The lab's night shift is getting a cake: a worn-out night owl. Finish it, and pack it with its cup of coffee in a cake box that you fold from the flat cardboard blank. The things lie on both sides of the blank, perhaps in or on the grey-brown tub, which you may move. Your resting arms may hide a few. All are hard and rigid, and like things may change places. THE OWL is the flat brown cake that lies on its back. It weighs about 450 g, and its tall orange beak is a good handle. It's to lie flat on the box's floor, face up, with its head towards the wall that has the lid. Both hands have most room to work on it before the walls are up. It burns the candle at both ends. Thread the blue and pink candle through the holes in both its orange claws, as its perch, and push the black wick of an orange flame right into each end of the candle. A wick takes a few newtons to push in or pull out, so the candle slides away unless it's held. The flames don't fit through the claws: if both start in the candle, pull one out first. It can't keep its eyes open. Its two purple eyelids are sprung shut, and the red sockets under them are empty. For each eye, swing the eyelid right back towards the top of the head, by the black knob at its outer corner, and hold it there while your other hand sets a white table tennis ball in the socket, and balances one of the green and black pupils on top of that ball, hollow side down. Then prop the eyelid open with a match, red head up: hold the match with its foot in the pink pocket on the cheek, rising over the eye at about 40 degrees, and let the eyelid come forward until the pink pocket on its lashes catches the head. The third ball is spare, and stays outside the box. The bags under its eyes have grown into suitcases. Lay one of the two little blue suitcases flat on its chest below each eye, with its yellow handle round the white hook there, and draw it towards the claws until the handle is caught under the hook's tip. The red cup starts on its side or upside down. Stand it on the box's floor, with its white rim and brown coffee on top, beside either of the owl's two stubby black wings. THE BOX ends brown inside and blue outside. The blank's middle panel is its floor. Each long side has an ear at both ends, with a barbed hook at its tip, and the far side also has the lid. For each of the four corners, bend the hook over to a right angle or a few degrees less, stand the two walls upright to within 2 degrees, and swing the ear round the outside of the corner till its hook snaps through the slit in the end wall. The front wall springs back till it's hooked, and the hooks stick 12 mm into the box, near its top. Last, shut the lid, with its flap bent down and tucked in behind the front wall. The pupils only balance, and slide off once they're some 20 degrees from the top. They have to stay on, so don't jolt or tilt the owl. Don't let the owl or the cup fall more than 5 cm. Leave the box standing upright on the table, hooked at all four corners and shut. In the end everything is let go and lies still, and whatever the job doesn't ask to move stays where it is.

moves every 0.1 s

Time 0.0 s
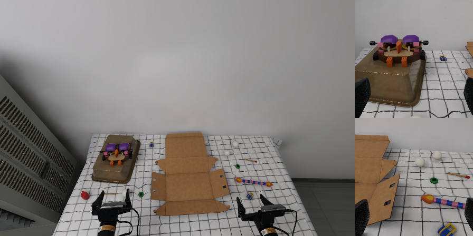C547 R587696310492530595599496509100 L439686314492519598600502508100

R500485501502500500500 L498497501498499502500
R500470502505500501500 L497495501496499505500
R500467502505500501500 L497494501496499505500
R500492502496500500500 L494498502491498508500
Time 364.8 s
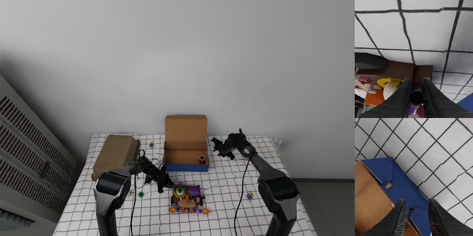C547 R565704373483594530568533434023 L498726334560579485505514599013

R535505512495522506500
R534506510495522506500
R534506509494522506500
R534507507494522506500
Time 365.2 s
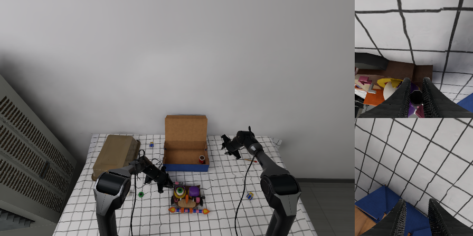C547 R577706377485595529547532418023 L498726334560579485505514599013

R535508506494521506500
R535509505494521506500
R535509505494521506500
R535510503494522506500
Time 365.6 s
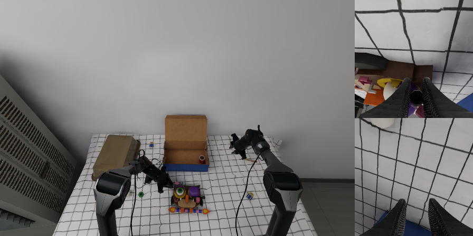C547 R589709379485595527524530408023 L498726334560579485505514599013

R535511502494522506500
R535512501494522506500
R535512500494522506500
R535513499494522506500
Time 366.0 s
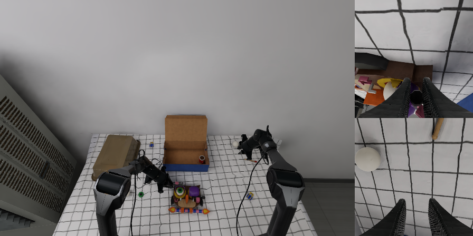C547 R601713379486596524498524403023 L498726334560579485505514599013

R535513498494521506500
R532513496494520506500
R528512496495518506500
R522511496495515505500
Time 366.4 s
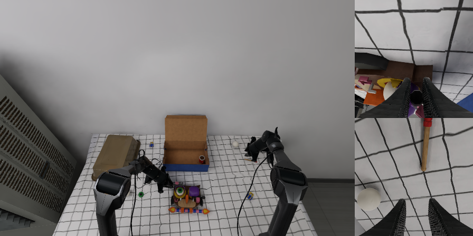C547 R612718378485596522476518405023 L498726334560579485505514599013

R512507497497509503500
R509506497497507503500
R508505497498506503500
R509506497498507503500
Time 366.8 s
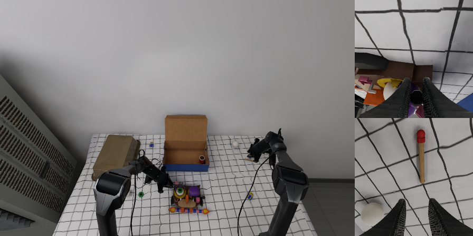C547 R616720377484596521467515407023 L498726334560579485505514599013

R509506497498506502500
R507505497498505502500
R507505497498505502500
R507505497498505502500
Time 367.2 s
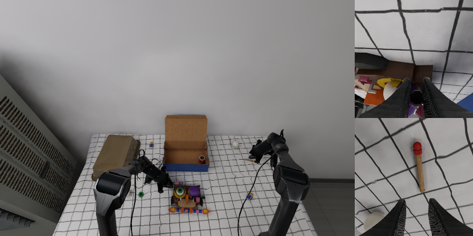C547 R618721376483597520462513408023 L498726334560579485505514599013

R506504498498505502500
R503503498498503501500
hold
hold
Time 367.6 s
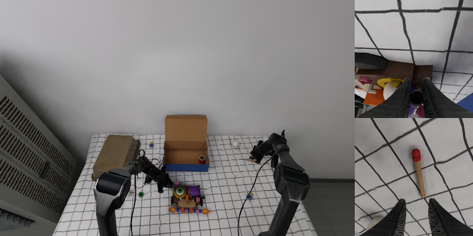C547 R620722376483597520459511409023 L498726334560579485505514599013

hold
hold
hold
hold
